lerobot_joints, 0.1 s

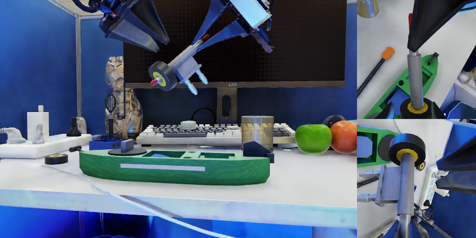R joints 19 107 102 -52 -40 -151, 408 -51 215, 16 74 -66, -8 67 73, 10. L joints -29 100 91 -40 30 21, 377 16 211, 25 -71 -66, -87 -46 16, 35. Camera -33 -16 111, 100 0 -4, 0 -100 0
{"right_j1.pos": 18.8, "right_j2.pos": 107.2, "right_j3.pos": 102.2, "right_j4.pos": -52.2, "right_j5.pos": -39.8, "right_j6.pos": -151.1, "right_grip.pos": 11, "left_j1.pos": -28.7, "left_j2.pos": 100.0, "left_j3.pos": 91.2, "left_j4.pos": -40.0, "left_j5.pos": 29.6, "left_j6.pos": 21.0, "left_grip.pos": 39}

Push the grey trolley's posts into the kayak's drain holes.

{"right_j1.pos": 18.6, "right_j2.pos": 107.0, "right_j3.pos": 101.9, "right_j4.pos": -52.1, "right_j5.pos": -39.6, "right_j6.pos": -151.0, "right_grip.pos": 0, "left_j1.pos": -29.6, "left_j2.pos": 100.3, "left_j3.pos": 90.1, "left_j4.pos": -37.3, "left_j5.pos": 28.6, "left_j6.pos": 19.3, "left_grip.pos": 38}
